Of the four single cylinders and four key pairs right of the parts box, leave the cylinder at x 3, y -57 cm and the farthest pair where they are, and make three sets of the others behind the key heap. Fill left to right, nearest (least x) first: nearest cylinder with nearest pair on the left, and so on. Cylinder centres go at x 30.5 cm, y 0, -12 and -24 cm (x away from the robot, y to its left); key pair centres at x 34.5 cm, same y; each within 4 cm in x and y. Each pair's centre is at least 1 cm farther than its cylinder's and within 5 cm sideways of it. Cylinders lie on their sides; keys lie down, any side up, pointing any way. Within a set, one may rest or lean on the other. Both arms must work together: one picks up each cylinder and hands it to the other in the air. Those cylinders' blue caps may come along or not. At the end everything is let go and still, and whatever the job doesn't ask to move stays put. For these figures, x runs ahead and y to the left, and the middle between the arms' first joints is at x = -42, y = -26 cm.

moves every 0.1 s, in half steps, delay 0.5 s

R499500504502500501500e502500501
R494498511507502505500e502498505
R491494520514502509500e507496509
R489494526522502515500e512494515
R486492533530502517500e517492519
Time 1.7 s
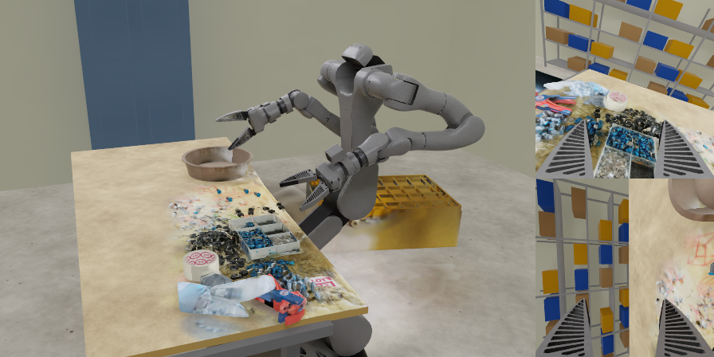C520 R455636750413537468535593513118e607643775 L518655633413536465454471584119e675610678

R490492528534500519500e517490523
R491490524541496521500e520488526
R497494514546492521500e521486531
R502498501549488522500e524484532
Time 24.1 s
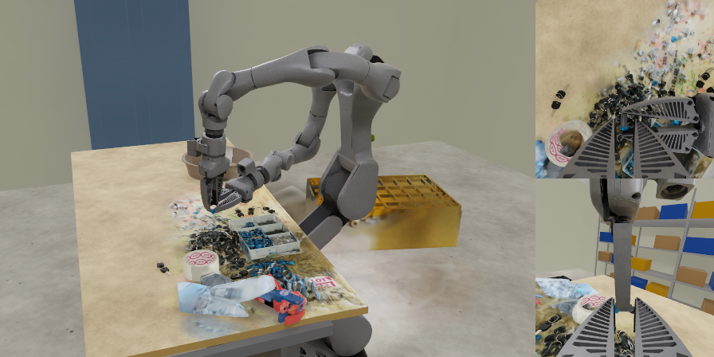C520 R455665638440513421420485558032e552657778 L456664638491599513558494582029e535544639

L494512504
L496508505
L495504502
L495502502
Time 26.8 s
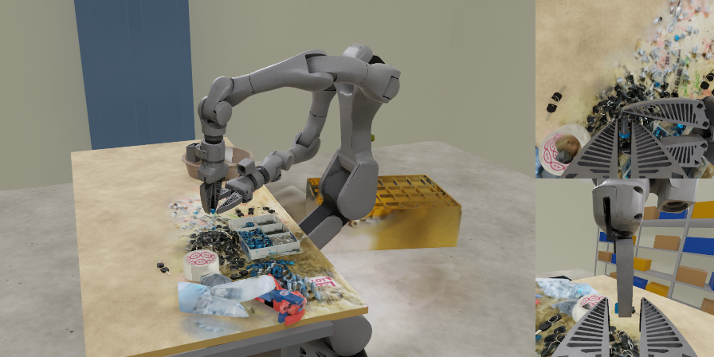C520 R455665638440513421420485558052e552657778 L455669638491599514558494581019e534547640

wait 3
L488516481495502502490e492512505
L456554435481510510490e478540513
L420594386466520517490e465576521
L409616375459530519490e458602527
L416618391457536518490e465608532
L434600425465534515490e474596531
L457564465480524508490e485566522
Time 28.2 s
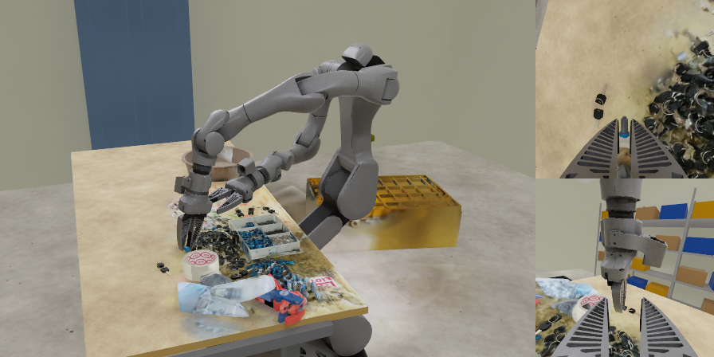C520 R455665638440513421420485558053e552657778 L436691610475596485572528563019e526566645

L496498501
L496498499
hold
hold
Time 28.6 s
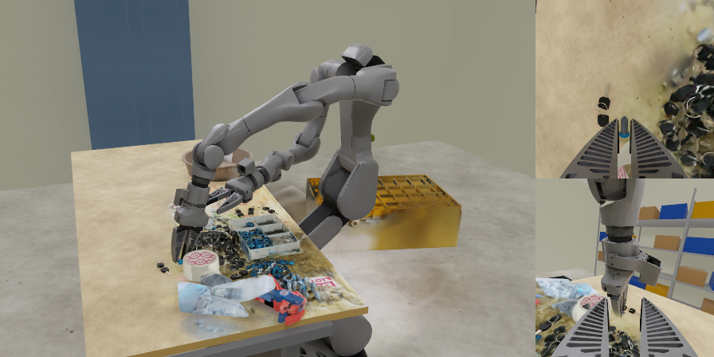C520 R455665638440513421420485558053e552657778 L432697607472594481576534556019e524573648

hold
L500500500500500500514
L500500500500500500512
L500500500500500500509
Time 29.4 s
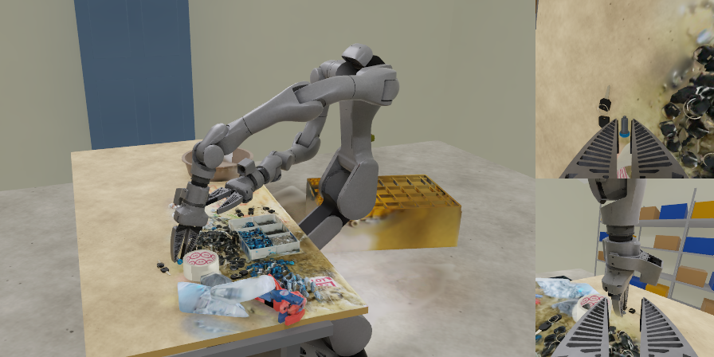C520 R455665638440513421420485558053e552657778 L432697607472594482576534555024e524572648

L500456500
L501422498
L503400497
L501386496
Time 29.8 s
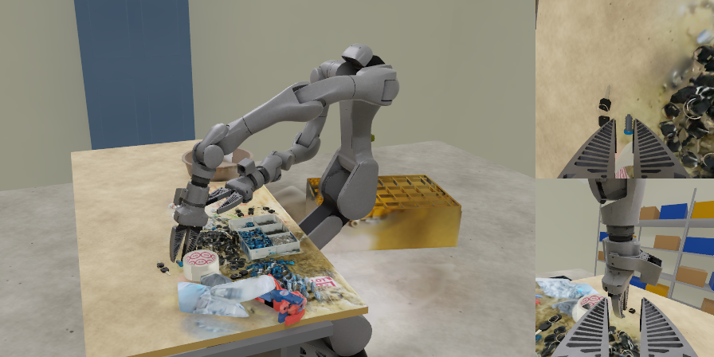C520 R455665638440513421420485558053e552657778 L432697607472594482576534555028e525572647

L501386496
L501430498
L501474498
L506500500
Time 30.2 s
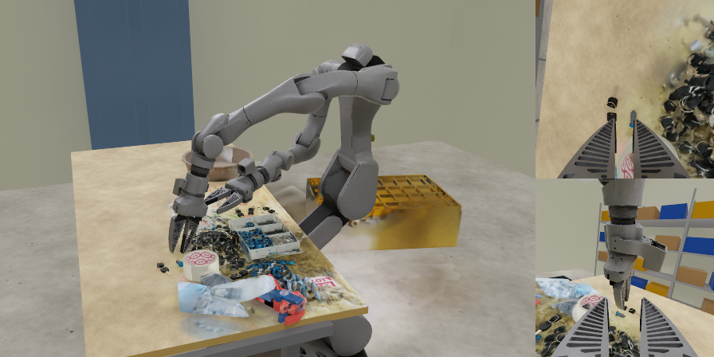C520 R455665638440513421420485558053e552657778 L431684608471594482576534555028e526563646

L507502498
L505502498
hold
hold
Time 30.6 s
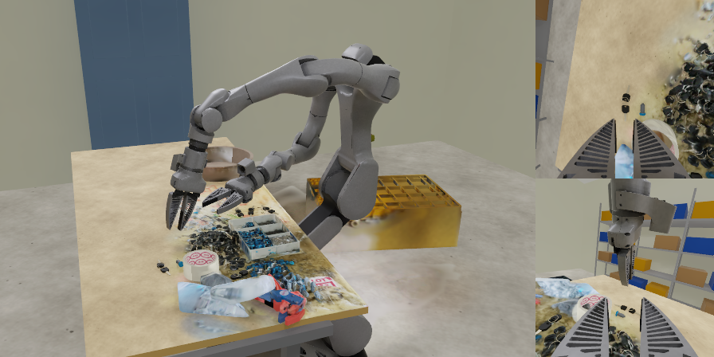C520 R455665638440513421420485558053e552657778 L431669607471594482576535555028e529553645

hold
R500500506501502498500e506500502
R495506526498506493500e519502507
R490518556497510486500e542504513
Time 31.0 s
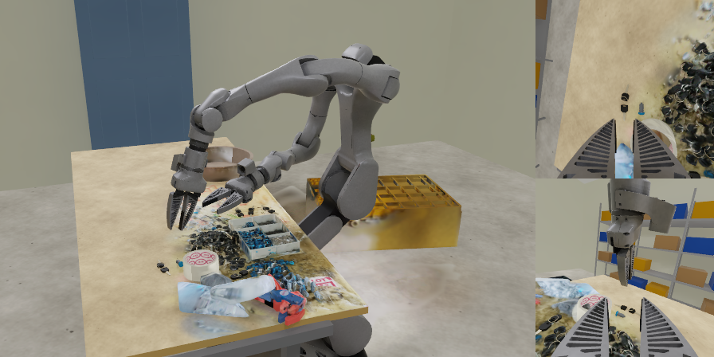C520 R455665638440513421420485558053e552657778 L431669608471594482576534555028e529553645

R491532582496514477500e563504521
R496544609498518471500e580502527
R501556639498522470500e594498534
R509568663499524468500e607490539
R520576684503526467500e614480544
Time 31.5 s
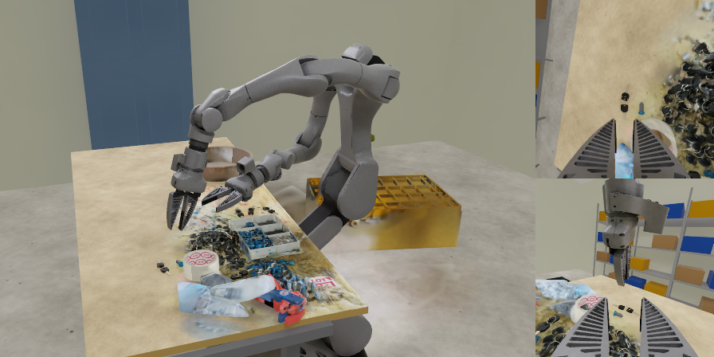C520 R453665642438513422421488560053e555657779 L431669607471594482576534555028e529553645

R535576702508526467500e619470547
R553572713511524470500e620458550
R570564713515522471500e618446551
R584554703518520473500e609438550
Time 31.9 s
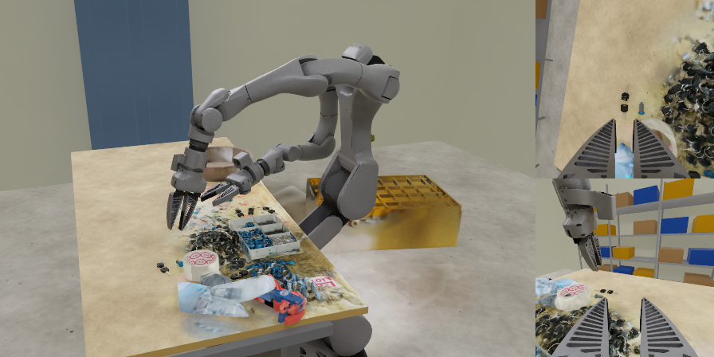C520 R449671667431523432430503572053e570657785 L431669607471594482576534555028e529553645

R592540687521516478500e601432550
R592526663522512480500e588430545
R589516635520508480500e572434537
R577508605519504483500e557442529
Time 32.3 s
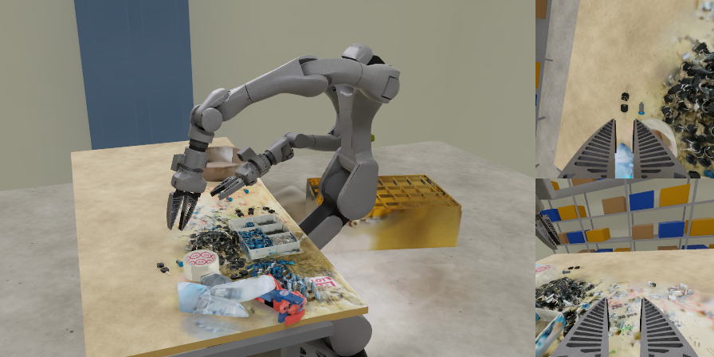C520 R453683710425540448447510584053e592651794 L431669607471594482576534555028e529553645

R561504573515502488500e544452520
R540504542507502492500e528468512
R520506516e513484505
R509504503
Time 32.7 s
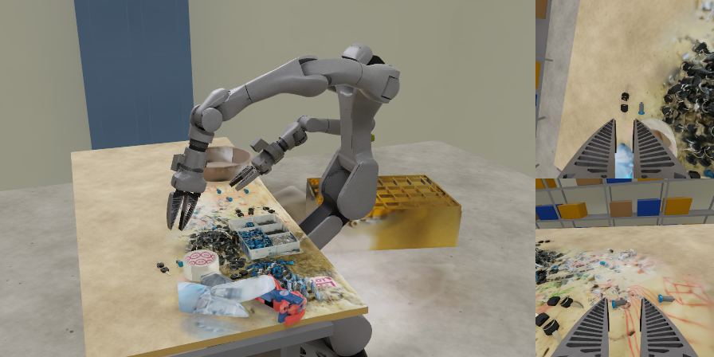C520 R468688748426557464458503591053e610639804 L431669607471594482576534555028e529553645

R504502501
R504504501
R504504501
hold
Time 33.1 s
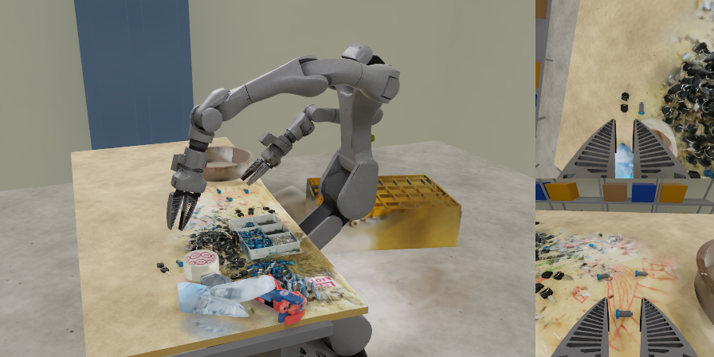C520 R478688761430564470460498591053e618631808 L431669607471594482576534555028e529553645

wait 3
L498504510e499502504
L494510534506500502500e498500506
L486520567511500504500e497500508
L485528601512502507500e497498509
L489538630517500506500e496496511
L501540649519498505500e495496515
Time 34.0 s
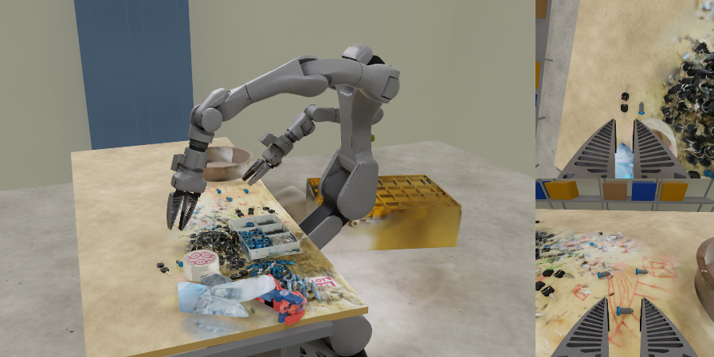C520 R478689761430565470460499592053e618630808 L432670607472594481576534555028e529553645

L513544662520498503500e496494518
L533544672519498501500e496494518
L552544672518496496500e495494519
L577544668516496491500e494496521
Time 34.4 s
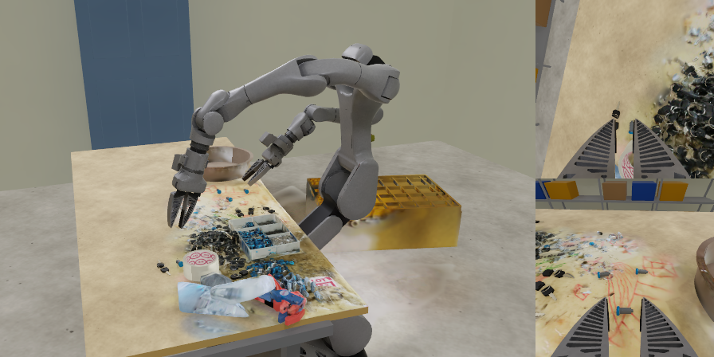C520 R478689761430565470460499592053e618630808 L429674623468594489575532558028e528553647

L597540661510496489500e494494521
L621538648505496485500e495496519
L638534629503498480500e495496519
L651528610499502478500e497496520
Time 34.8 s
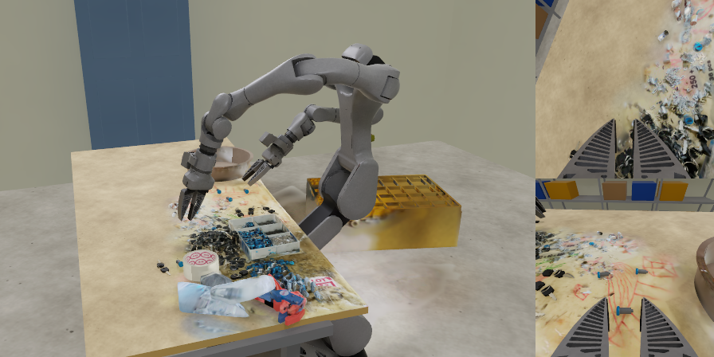C520 R478689761430565470460499592053e618630808 L433683656467594502572524565028e527552650

L652518591497504480500e498494518
L651510572495506479500e498494516
L639504551492508480500e499496515
L624500534491508484500e498496512
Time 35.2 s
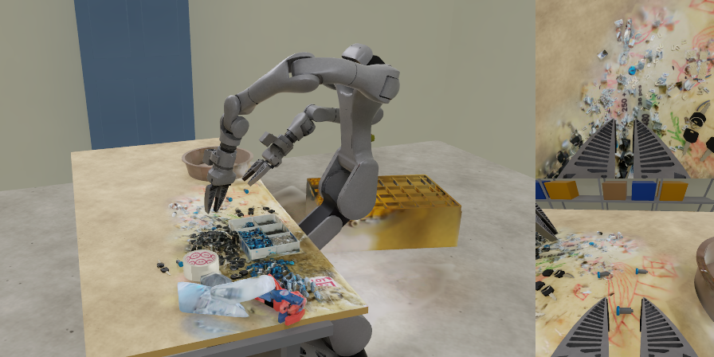C520 R478689761430565470460499592053e618630808 L454691688475597508571512570028e527551654

L604496523492508487500e498496510
L577494515495508490500e500496506
L544496507498504495500e501498503
L518498502e499498502
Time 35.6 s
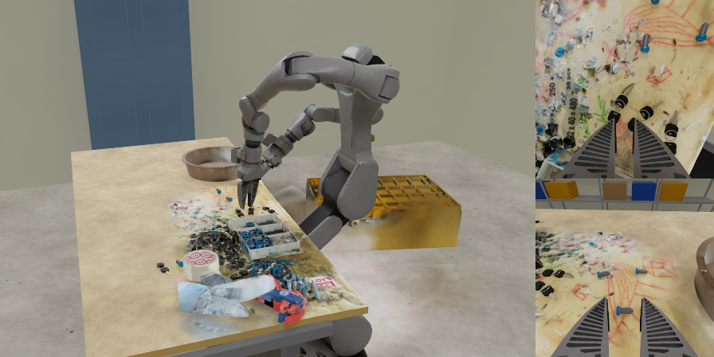C520 R478689761430565470460499592053e618630808 L484694706490599506573503568028e526550658

L505498504
L499498504
L499498504
L499498504
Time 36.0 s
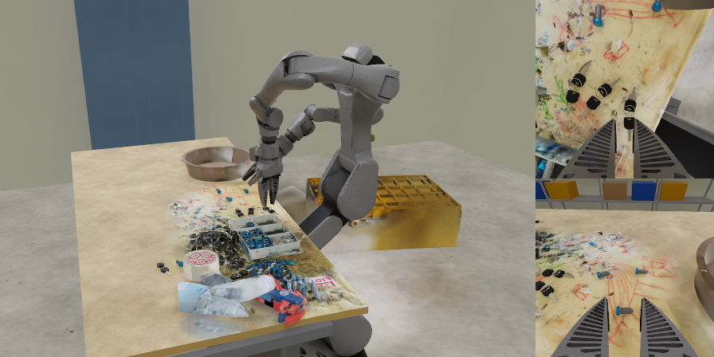C520 R478689761430565470460499592053e618630808 L503693710499600502576499565028e526549660

L499498504
hold
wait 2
R491510497500498500500 L500506500500500500508
R485520495 L499512502500500500508
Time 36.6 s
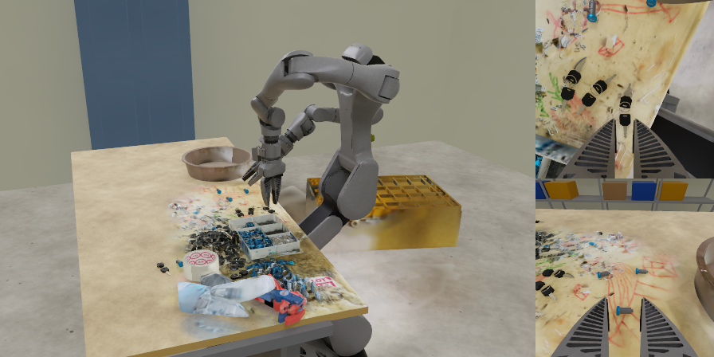C520 R478689761430565470460499592053e618630808 L505693710500600502576499565028e526549660

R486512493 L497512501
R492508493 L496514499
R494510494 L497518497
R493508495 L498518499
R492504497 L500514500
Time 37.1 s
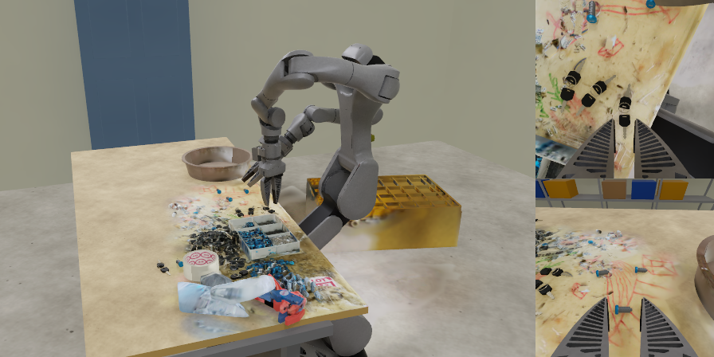C520 R478691762431566470460499592053e617631808 L505694711500600502576499565033e526549660

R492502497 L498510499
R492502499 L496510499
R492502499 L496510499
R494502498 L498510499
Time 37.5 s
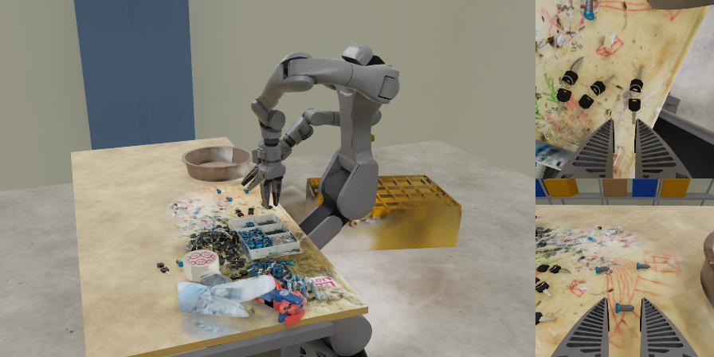C520 R478695761431566470459500591053e616632808 L505697711500600502576499565035e525551660

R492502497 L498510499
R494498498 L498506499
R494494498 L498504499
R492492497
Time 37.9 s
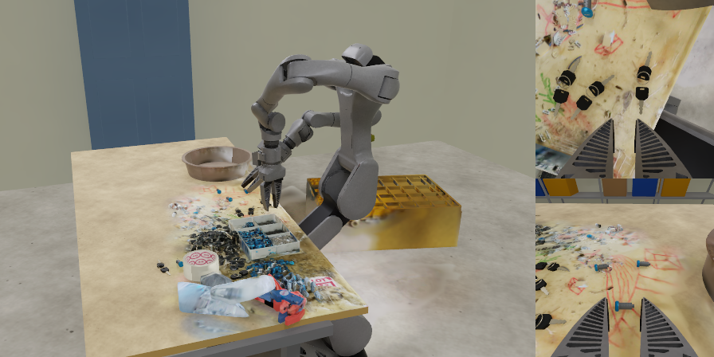C520 R477697761431566470459500591053e616632808 L505698711500600502576499565035e524553661

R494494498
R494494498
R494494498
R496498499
